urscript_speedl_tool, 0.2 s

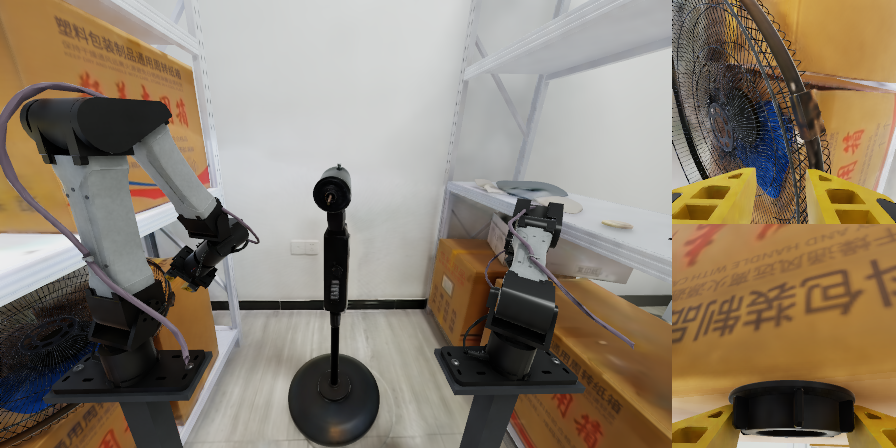R 693 520 689, 49 85 -21, 33 4 94, 50. L -396 346 544, -73 64 23, 68 72 14, 24. Camera 1127, 0 32 95, 100 -2 0

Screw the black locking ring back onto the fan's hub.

speedl(in_tool([-0.005, 0.004, 0.002, -0.01, 0.00, 0.01]), a=5) # right
rq_move(234) # right
speedl(in_tool([0.000, 0.000, 0.000, 0.00, 0.00, 0.00]), a=5) # left
rq_move(191) # left
